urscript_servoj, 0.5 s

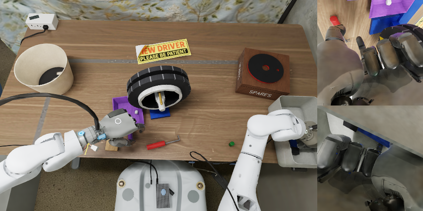R joints -48 10 22 -95 -119 -64 52, 399 -541 16, 6 -1 -100, 23 97 0, 18, tips -33 -159 232, -32 -188 233, -9 -152 134, 12 -153 130, 32 -156 123. L joints 59 79 31 -130 39 -10 4, 367 88 98, 13 -18 -97, 76 -61 21, 30, tips -54 149 227, -54 189 229, -23 155 128, -2 156 126, 18 165 120. Camera 163 4 823, 41 0 -91, 0 -100 0
servoj([-0.8454, 0.1832, 0.3800, -1.6527, -2.0802, -1.1168, 0.9107]) # right
rq_move(206) # right
set_thumb([-0.033, -0.159, 0.232]) # right
set_index([-0.032, -0.188, 0.233]) # right
set_middle([-0.009, -0.152, 0.134]) # right
set_ring([0.012, -0.153, 0.130]) # right
set_little([0.032, -0.156, 0.123]) # right
servoj([1.0361, 1.3764, 0.5464, -2.2679, 0.6803, -0.1783, 0.0619]) # left
rq_move(176) # left
set_thumb([-0.054, 0.149, 0.227]) # left
set_index([-0.054, 0.189, 0.229]) # left
set_middle([-0.023, 0.155, 0.128]) # left
set_ring([-0.002, 0.156, 0.126]) # left
set_little([0.018, 0.165, 0.120]) # left

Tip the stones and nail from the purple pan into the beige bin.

rq_move(255) # right
servoj([0.8304, 1.2549, 0.5567, -2.1122, 0.8999, -0.5806, -0.0136]) # left
rq_move(158) # left
set_thumb([-0.054, 0.148, 0.228]) # left
set_index([-0.054, 0.192, 0.229]) # left
